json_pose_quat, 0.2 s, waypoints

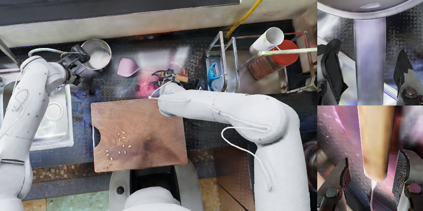R 521 -112 29, 59 -5 -81, -76 32 -57, 47. L 557 279 62, 26 -6 -96, -77 -61 -17, 51. Camera 301 -33 889, 10 -3 -99, -11 -99 2
{"right": {"position": [0.521, -0.112, 0.029], "rotation": [0.239, -0.549, 0.776, -0.200], "gripper": 0.047}, "left": {"position": [0.557, 0.279, 0.062], "rotation": [0.030, -0.887, 0.440, -0.132], "gripper": 0.051}}

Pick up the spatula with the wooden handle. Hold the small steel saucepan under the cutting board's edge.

{"right": {"position": [0.521, -0.113, 0.030], "gripper": 0.046}, "left": {"position": [0.557, 0.279, 0.060], "rotation": [0.030, -0.888, 0.441, -0.131], "gripper": 0.050}}
